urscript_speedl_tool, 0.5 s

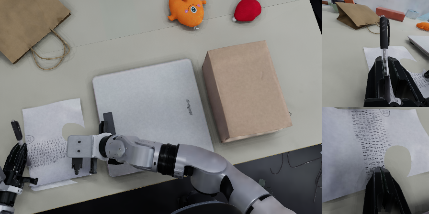R -198 811 101, -74 67 9, 1 -13 99, 0. L -326 761 93, 14 19 97, 97 -21 -10, 9. Camera 822, 0 97 24, 100 0 0

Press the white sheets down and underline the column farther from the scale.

speedl(in_tool([0.001, 0.000, 0.000, 0.00, 0.00, 0.01]), a=5) # right
rq_move(255) # right
speedl(in_tool([-0.015, -0.002, 0.004, 0.00, 0.00, 0.00]), a=5) # left
rq_move(249) # left
